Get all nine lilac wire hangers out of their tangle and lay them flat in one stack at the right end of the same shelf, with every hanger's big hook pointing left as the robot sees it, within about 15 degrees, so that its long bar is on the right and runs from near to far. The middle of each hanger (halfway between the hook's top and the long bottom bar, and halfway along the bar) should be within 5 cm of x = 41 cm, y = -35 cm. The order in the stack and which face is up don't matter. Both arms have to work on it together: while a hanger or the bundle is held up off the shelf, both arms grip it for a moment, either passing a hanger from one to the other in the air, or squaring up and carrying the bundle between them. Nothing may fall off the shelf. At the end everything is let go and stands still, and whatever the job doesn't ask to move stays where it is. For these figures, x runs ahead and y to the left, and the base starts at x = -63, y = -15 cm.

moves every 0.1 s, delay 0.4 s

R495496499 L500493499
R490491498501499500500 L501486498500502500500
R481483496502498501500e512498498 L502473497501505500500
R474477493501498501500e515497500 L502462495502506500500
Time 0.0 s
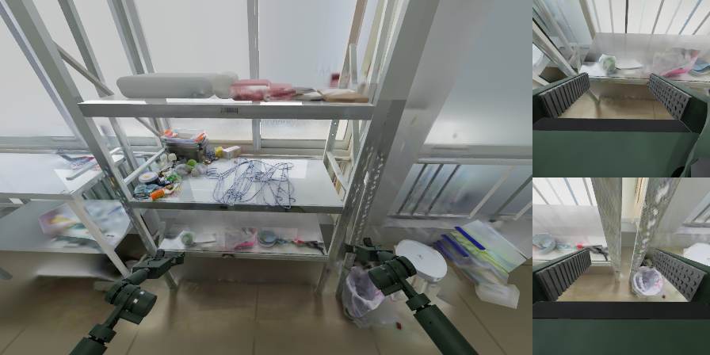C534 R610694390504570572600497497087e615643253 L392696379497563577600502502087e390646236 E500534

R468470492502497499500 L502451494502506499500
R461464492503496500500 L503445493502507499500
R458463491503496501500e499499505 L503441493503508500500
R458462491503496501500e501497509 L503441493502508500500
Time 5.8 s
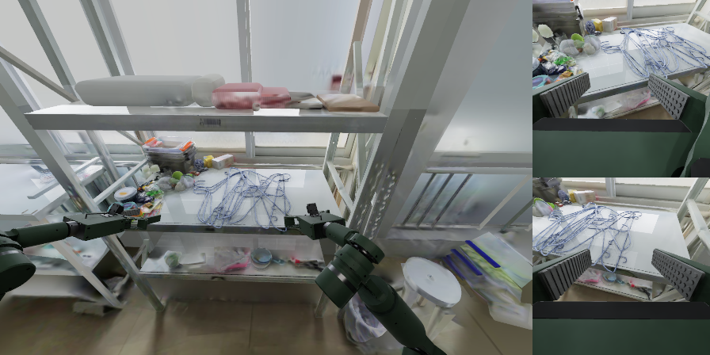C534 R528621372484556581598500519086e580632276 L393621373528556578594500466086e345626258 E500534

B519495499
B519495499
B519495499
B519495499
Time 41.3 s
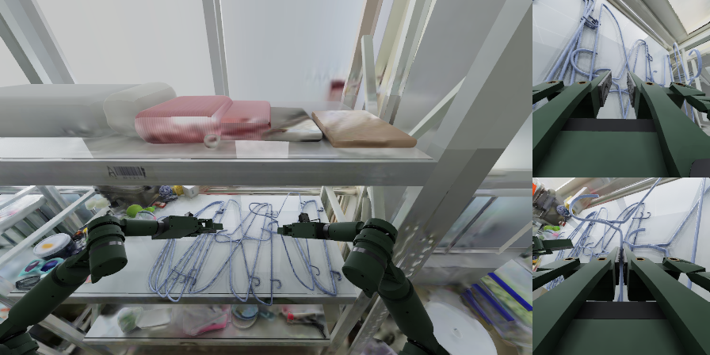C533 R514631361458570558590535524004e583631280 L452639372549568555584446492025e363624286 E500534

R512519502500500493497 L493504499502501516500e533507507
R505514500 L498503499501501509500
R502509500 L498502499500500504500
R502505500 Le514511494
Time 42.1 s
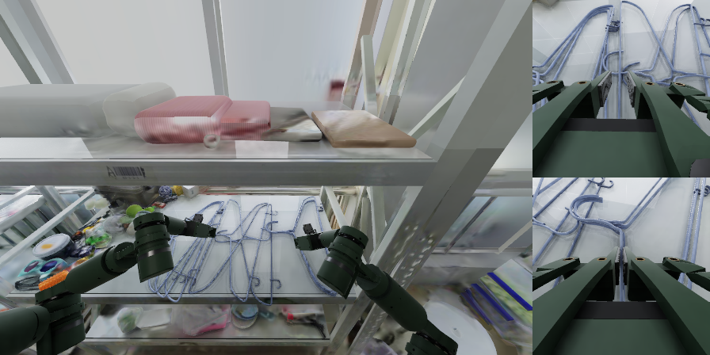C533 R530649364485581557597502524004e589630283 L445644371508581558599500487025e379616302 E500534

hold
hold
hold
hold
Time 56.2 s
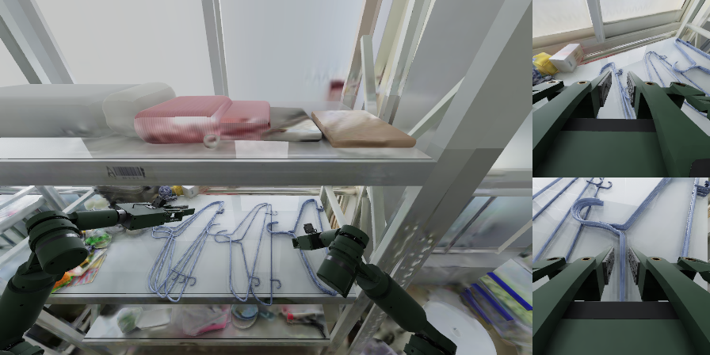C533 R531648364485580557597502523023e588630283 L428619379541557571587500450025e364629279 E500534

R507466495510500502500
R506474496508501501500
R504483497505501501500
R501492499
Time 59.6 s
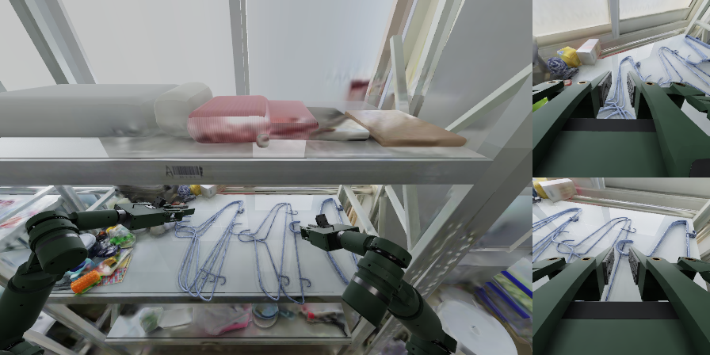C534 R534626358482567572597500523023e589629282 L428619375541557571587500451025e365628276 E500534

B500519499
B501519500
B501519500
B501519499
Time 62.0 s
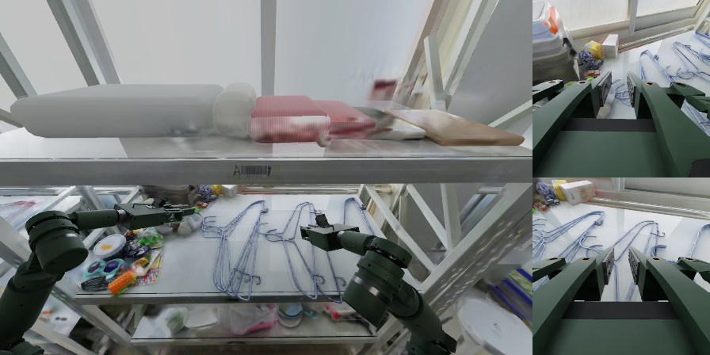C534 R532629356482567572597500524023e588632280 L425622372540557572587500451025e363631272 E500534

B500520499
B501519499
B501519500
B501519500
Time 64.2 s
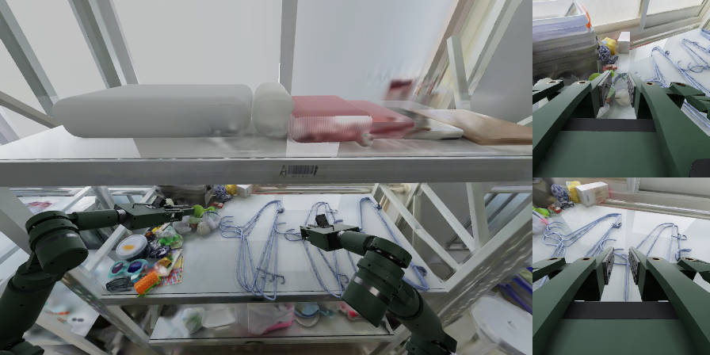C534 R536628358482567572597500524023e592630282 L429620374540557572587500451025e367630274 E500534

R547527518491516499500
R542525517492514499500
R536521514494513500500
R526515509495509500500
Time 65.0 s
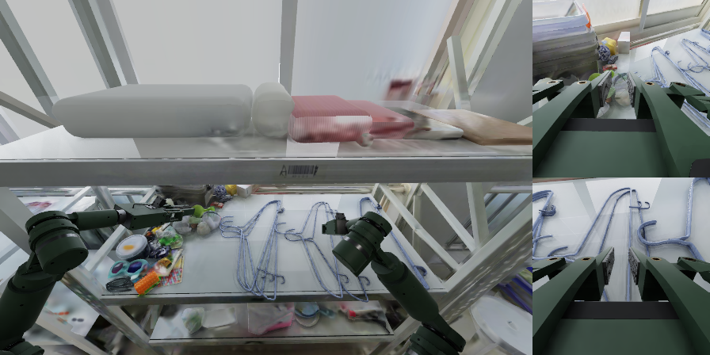C534 R564644369506580560599500490023e596630283 L429620374540557572587500451025e367630274 E500534

hold
R500502500
R500504500
R501509501
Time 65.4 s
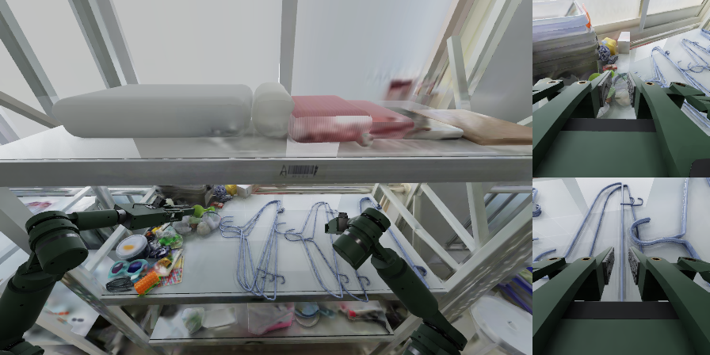C534 R567646370508581558599500486023e597630284 L429620374540557572587500451025e367630274 E500534

R501512501
R502513501499501500500
R502514501
R501510500
R501507500
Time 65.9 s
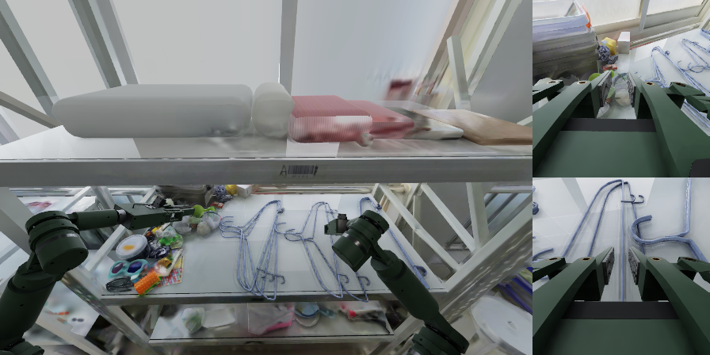C534 R567648371508581559599500487023e598631282 L429620374540557572587500451025e367630274 E500534

R500504500
R500502500
hold
hold
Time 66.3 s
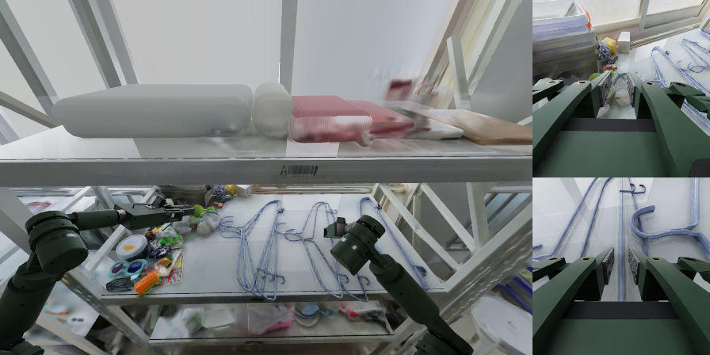C534 R568653371508581558599500486023e599632280 L429620374540557572587500451025e367630274 E500534

hold
hold
R500501500
R500502500
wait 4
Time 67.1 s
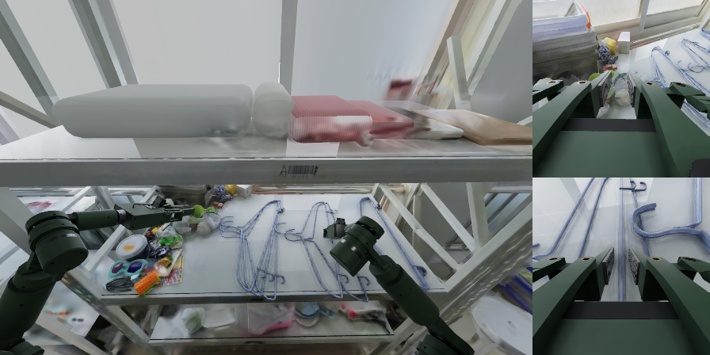C534 R568654371508581558599500486023e599633280 L429620374540557572587500451025e367630274 E500534

R500501500
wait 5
R500501500500500500477
R500501500500500500477
R501501499500500500487
hold
hold
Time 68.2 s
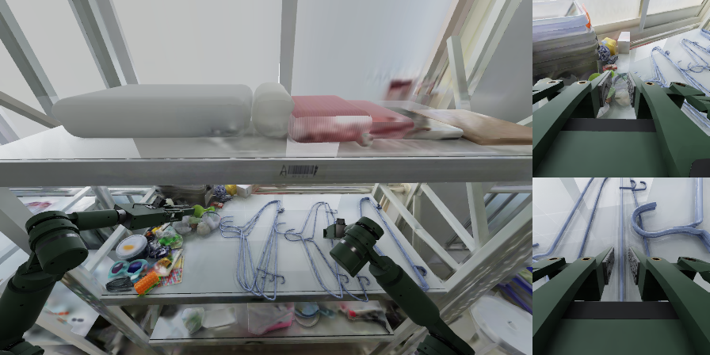C534 R568654371508581558599500486018e599633280 L429620374540557572587500451025e367630274 E500534

hold
hold
hold
hold
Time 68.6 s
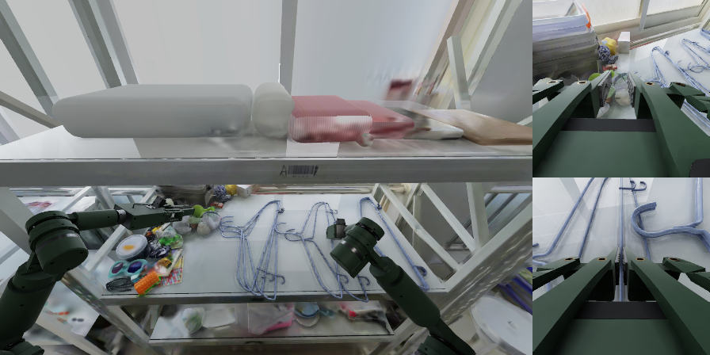C534 R568654371508581558599500486004e599633280 L429620374540557572587500451025e367630274 E500534

hold
R500500500
R500498500
R500493500
R499489500
R499487500
R499487500
R499489501
R500491501
R500495500
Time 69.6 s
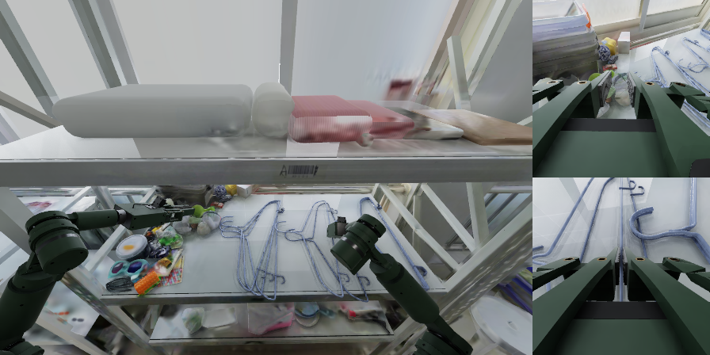C534 R568652371509581558599500485004e599632281 L429620374540557572587500451025e367630274 E500534

hold
hold
hold
R507500501
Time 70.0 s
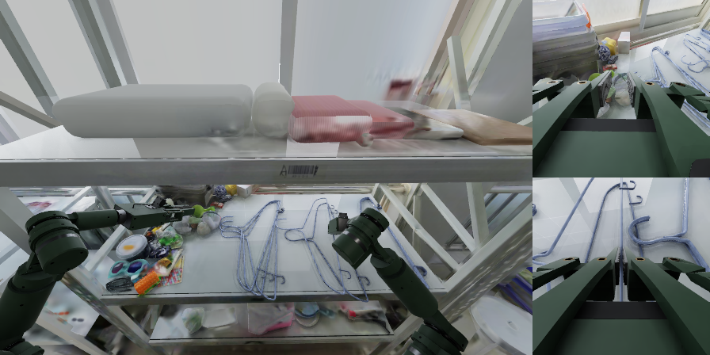C534 R568647371509581558599500485004e598630284 L429620374540557572587500451025e367630274 E500534

R514500502499499500497
R529500503
R541500504500499500497
R552500505501498500497
R559500505500497500497
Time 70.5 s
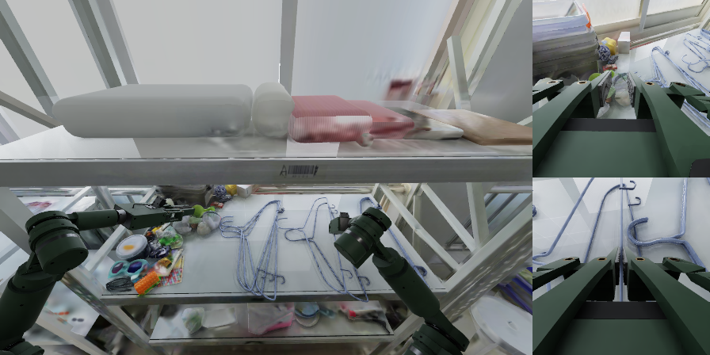C534 R570647371508581558599500486004e600630283 L429620374540557572587500451025e367630274 E500534

R561501505
R562500506500499501497
R561500505500498501497
R561500505500498500497
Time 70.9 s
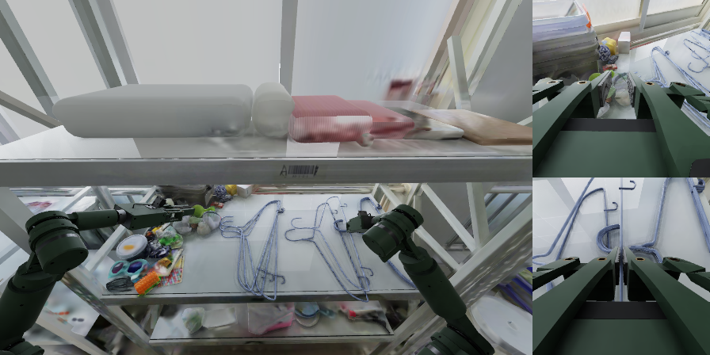C534 R589647373506581558599500489004e611631281 L429620374540557572587500451025e367630274 E500534

R553502505500498500497e547488485
R546504504e547486483
R534505501
R520506501500499500497
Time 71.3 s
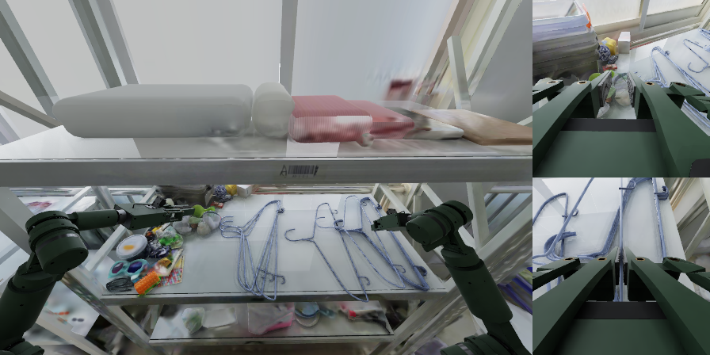C534 R615647376503581558600501493004e628630277 L429620374540557572587500451025e367630274 E500534

R509505500e520492490
R503504499e521489491
R503503499
hold
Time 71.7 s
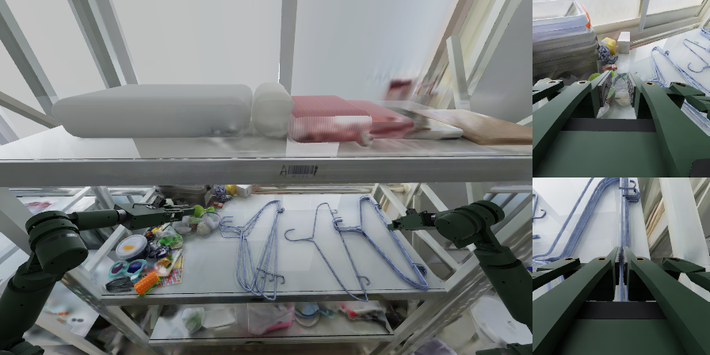C534 R631649378502581558600501495004e642626271 L429620374540557572587500451025e367630274 E500534

hold
hold
R500500500500501500523
R500500500500501500523
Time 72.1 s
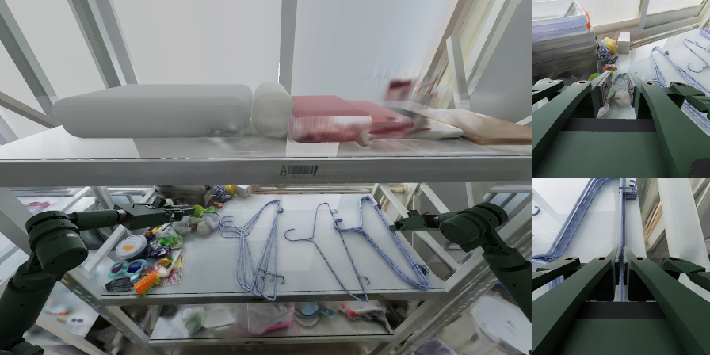C534 R633650378501581558600501496004e648624269 L429620374540557572587500451025e367630274 E500534

R500500500500500500520
R500500500500500500505
hold
hold
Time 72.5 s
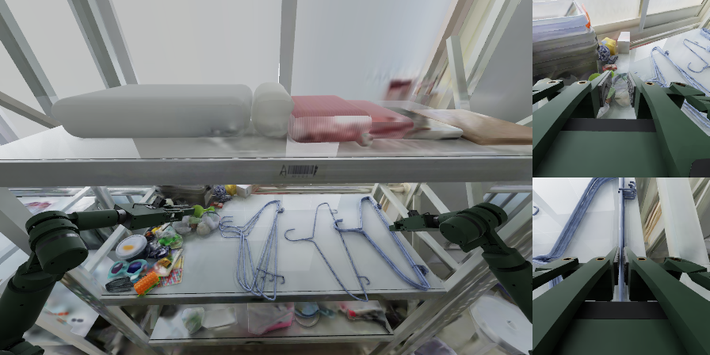C534 R633650377502581558600501495013e648624269 L429620374540557572587500451025e367630274 E500534

hold
R500499500
hold
R498495500e511491499
R496490499e514487501
R488489497
R477489496
R463492495501498500500
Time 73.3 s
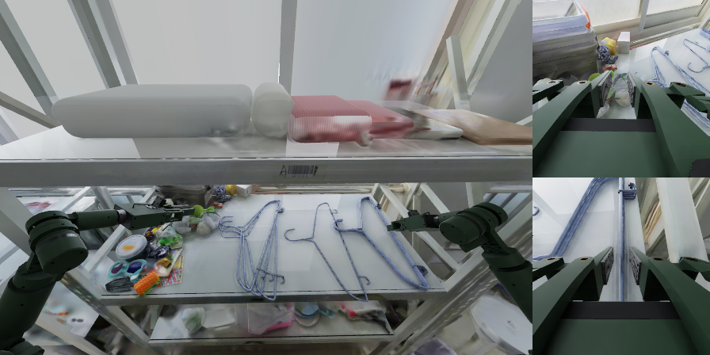C534 R632650377502581558600502495025e648623269 L429620374540557572587500451025e367630274 E500534

R453495494
R447497492
R444497493500498499500
R444498493
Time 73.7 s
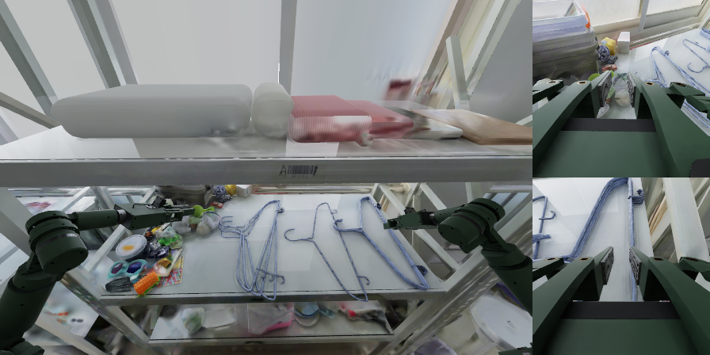C534 R624645376502581558600501495025e648621273 L429620374540557572587500451025e367630274 E500534

R444499493
R452499494
R458499495501498500500
R471499496
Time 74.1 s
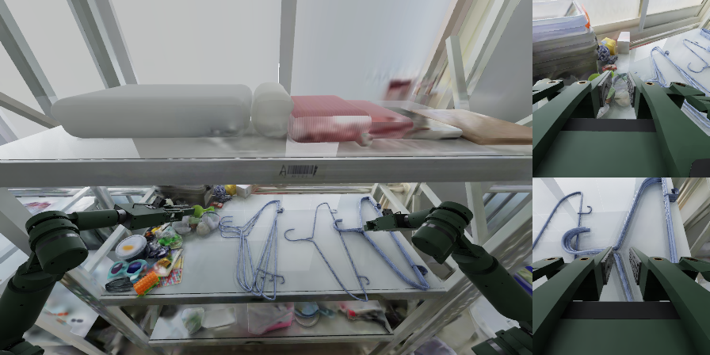C534 R602644372501581558600500497025e638623279 L429620374540557572587500451025e367630274 E500534

R482499497
R492499499
hold
hold
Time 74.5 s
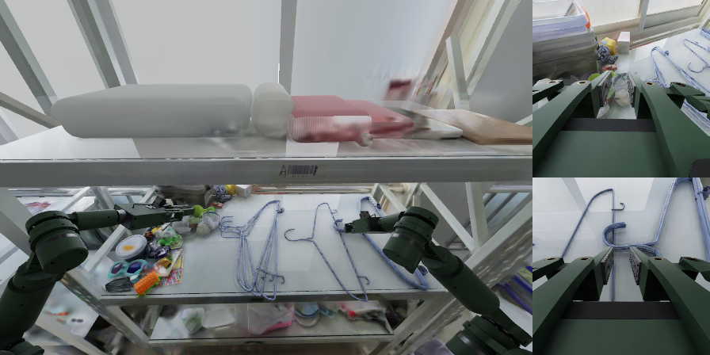C534 R583644370501581559600500499025e627624285 L429620374540557572587500451025e367630274 E500534

hold
R500502500
R500505501
R500509501
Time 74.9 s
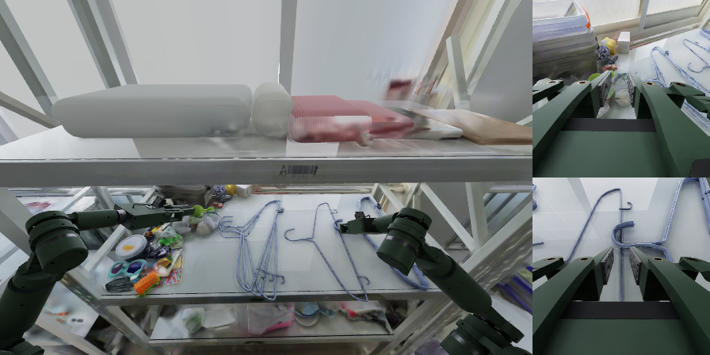C534 R579644369500581559600500499025e624624286 L429620374540557572587500451025e367630274 E500534

R500512500499500499500
R501515500
R500517501
R500515500
R501512500499499500500
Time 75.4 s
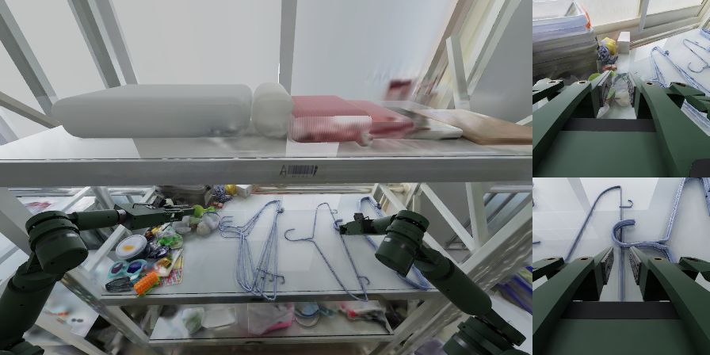C534 R579646370500581559600500499025e624625285 L429620374540557572587500451025e367630274 E500534

R501508500
R501505500
R500503500
hold
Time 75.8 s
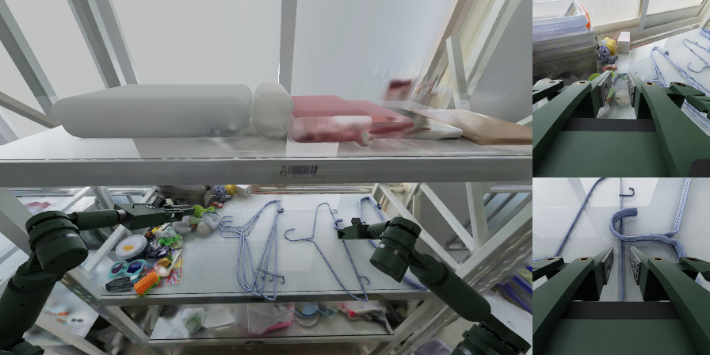C534 R579653370501581559600500500025e625627282 L429620374540557572587500451025e367630274 E500534

hold
hold
hold
hold
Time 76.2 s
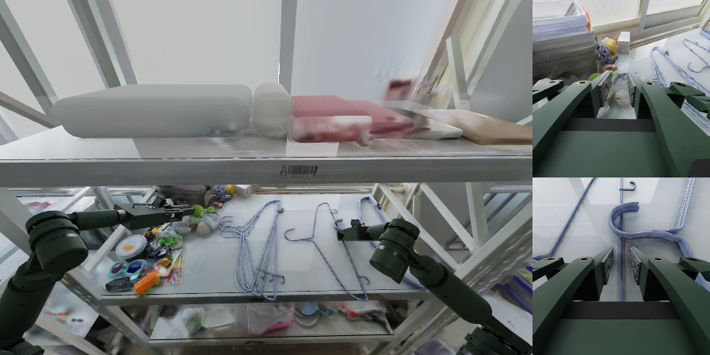C534 R579654370500581558600500500025e626627281 L429620374540557572587500451025e367630274 E500534

R500501500500500500475
R500501500500500500475
R501501500500500500485
hold
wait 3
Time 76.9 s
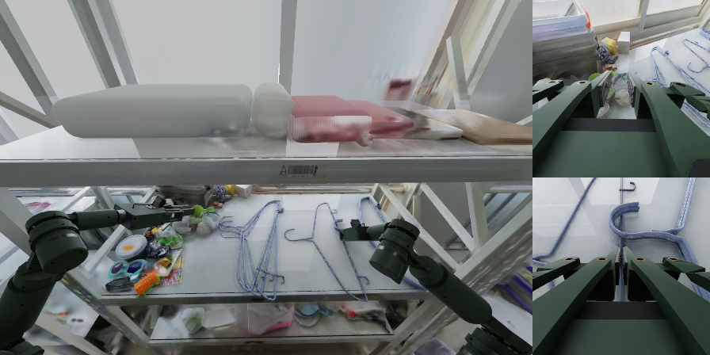C534 R579654370500581558600500500003e626627281 L429620374540557572587500451025e367630274 E500534

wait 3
R499500499
R498499499500500501497
R494499500500500502497
R490498500500500502497
R487493500
R486489500
R488485501501500499497
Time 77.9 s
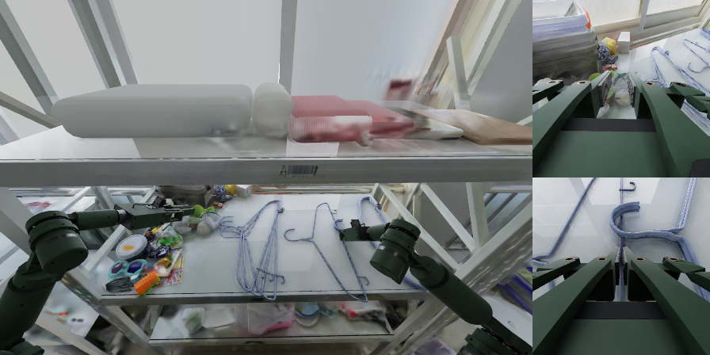C534 R578654370499581558600501500003e626628281 L429620374540557572587500451025e367630274 E500534

R491483501
R494486501500500499497
R497489501
R498494500
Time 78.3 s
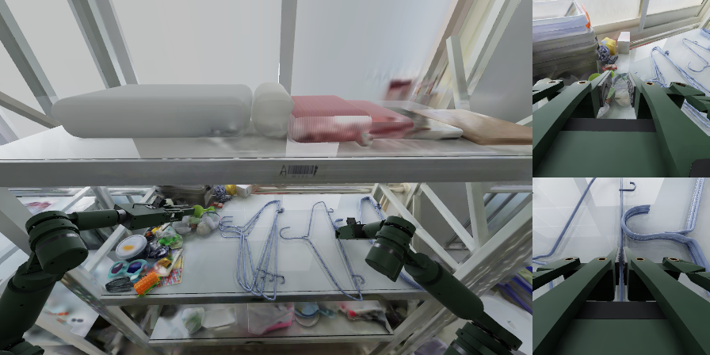C534 R573651370499581558600501500003e622627284 L429620374540557572587500451025e367630274 E500534

hold
hold
hold
R507500501
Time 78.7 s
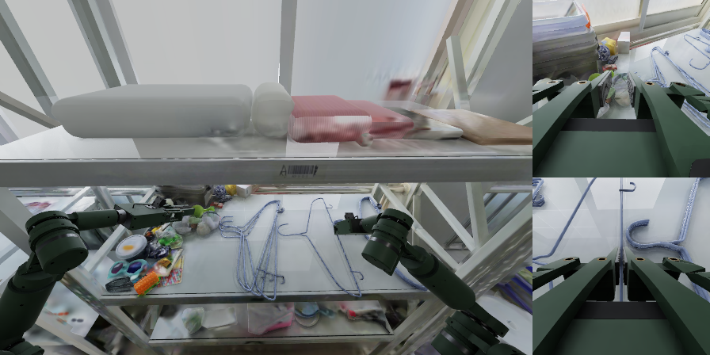C534 R571646370500581558600500500003e619624288 L429620374540557572587500451025e367630274 E500534

R514500502500501499497
R528500503
R538500505
R550501506500501500497
R557501506
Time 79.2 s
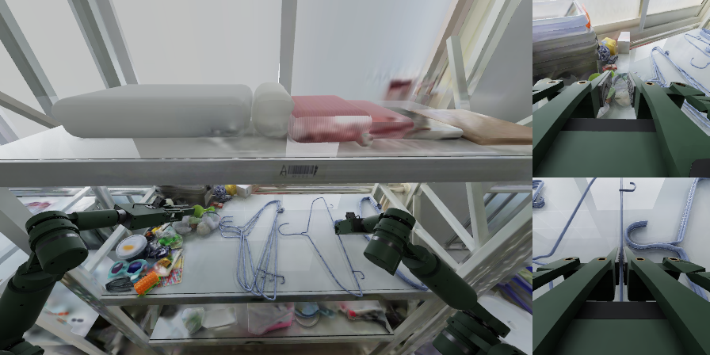C534 R572646370500581559600500500004e619624288 L429620374540557572587500451025e367630274 E500534

R559501506500502500497
R559501506
R559501506500502499497
R559501507e523496483
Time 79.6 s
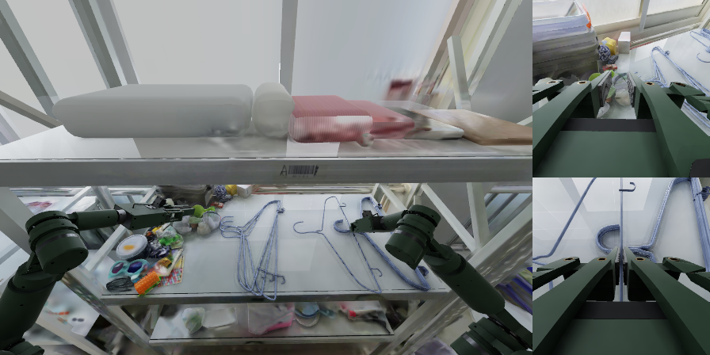C534 R591646373501581559600500499004e631624283 L429620374540557572587500451025e367630274 E500534

R550503506500502500497e520496484
R542504504
R529505502
R518506501
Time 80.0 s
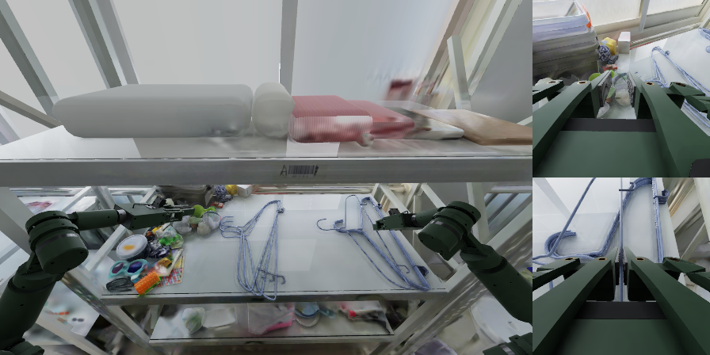C534 R616646376502581559600499497003e645622275 L429620374540557572587500451025e367630274 E500534

R508506500
R502504500e510493496
Re509492498
hold
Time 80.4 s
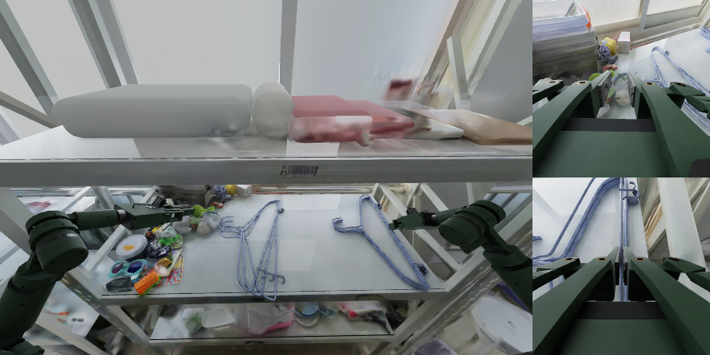C534 R631648378503581559600500495003e651620270 L429620374540557572587500451025e367630274 E500534

hold
hold
hold
hold
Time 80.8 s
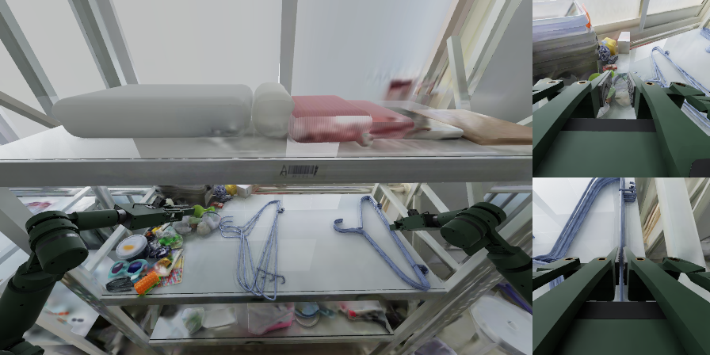C534 R633649378503581559600499495003e654619268 L429620374540557572587500451025e367630274 E500534

R500500500500500500523
R500500500500500500523
R500500500500500500520
hold
hold
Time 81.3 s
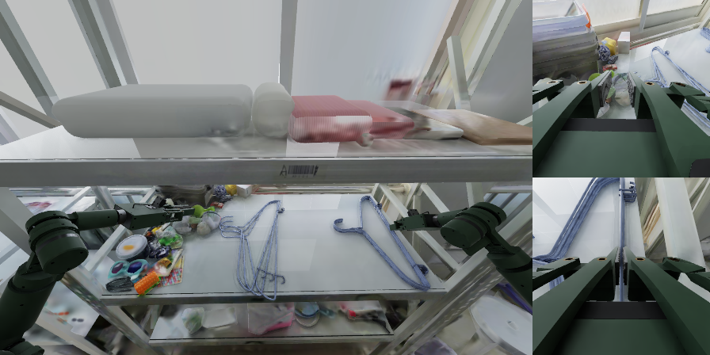C534 R633649378503581559600499495004e654619268 L429620374540557572587500451025e367630274 E500534

hold
hold
R500499500
R500498500
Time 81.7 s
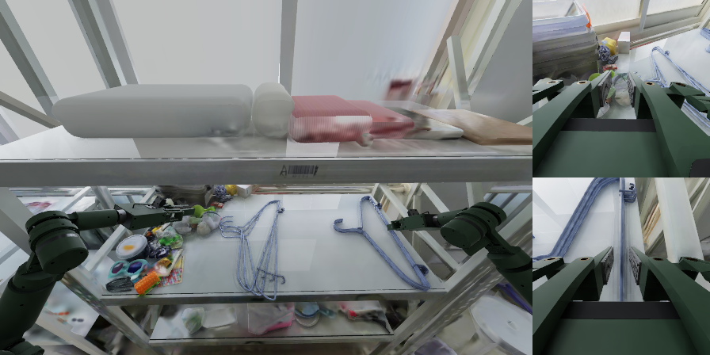C534 R633649378503581559600499495025e654619268 L429620374540557572587500451025e367630274 E500534

R497495499
R494491499
R481489500500501500500e497494512
R470489500e491496517
R457493500500501500500
R447497501
R442499502501501500500
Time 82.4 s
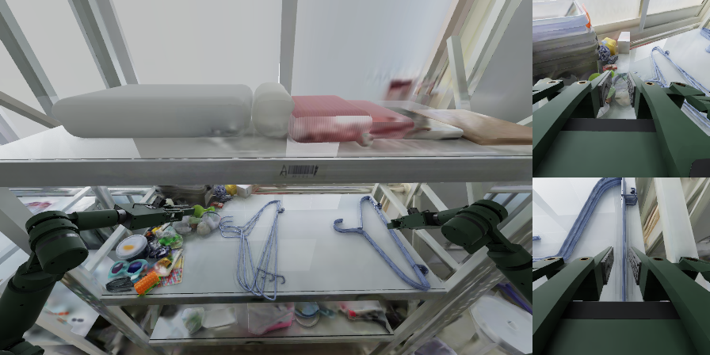C534 R632647377503581559600499495025e654618269 L429620374540557572587500451025e367630274 E500534

R440500502
R440500501500501500500
R440500501500502500500
R439500501
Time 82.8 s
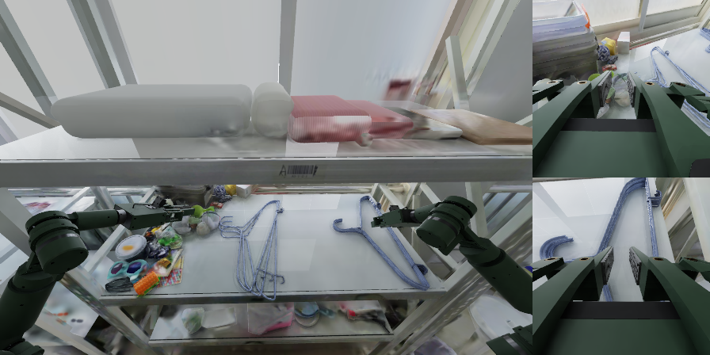C534 R611644377505581558600499492025e644618280 L429620374540557572587500451025e367630274 E500534

R440500501500501500500
R440500501e448498515
R440500501500501500500e447497511
R439501500500502501500
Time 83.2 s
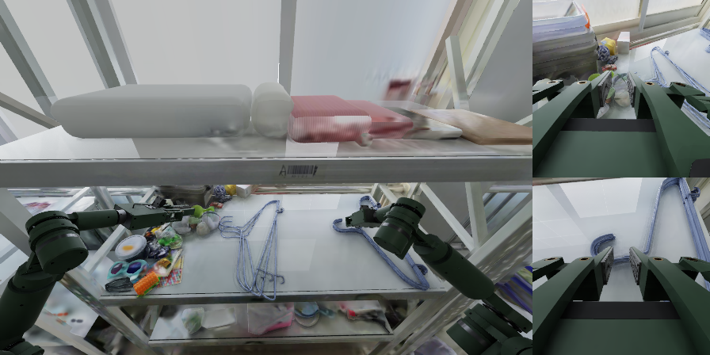C534 R585644378507581559599499489025e626619290 L429620374540557572587500451025e367630274 E500534

R440500500
R440500500500501500500
R440499501
R440499501500502500500e444485496
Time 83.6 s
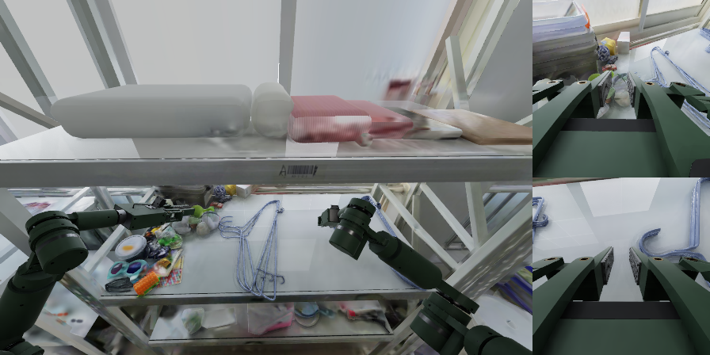C534 R563645378508581558599499487025e607618296 L429620374540557572587500451025e367630274 E500534

R441500500e443483492
R447501499
R455499499500501500500
R470499499
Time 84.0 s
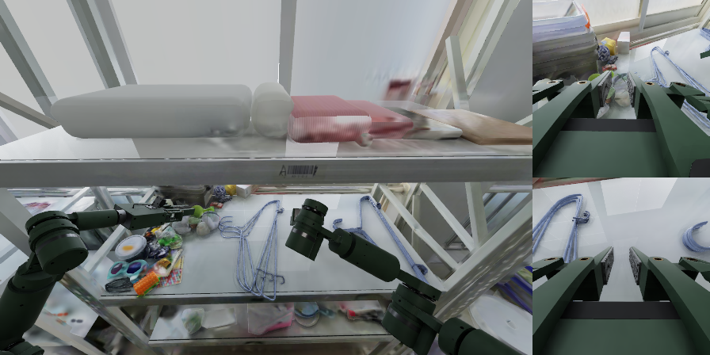C534 R534645378509581558599500485025e584611299 L429620374540557572587500451025e367630274 E500534

R480499500
R490500500
R498499500
R500500500
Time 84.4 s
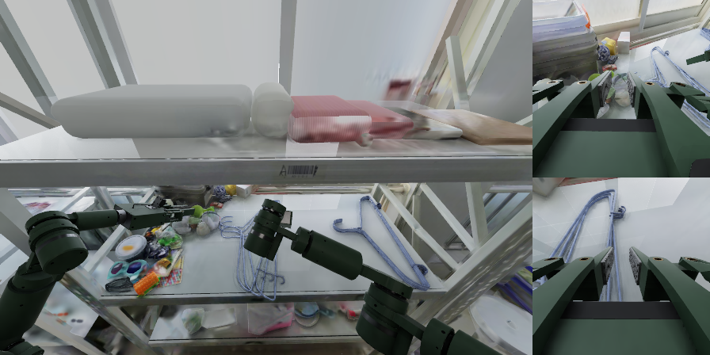C534 R513645378510581558598500483025e566604296 L429620374540557572587500451025e367630274 E500534

hold
hold
R500502500500501500514
R500505500500501500514
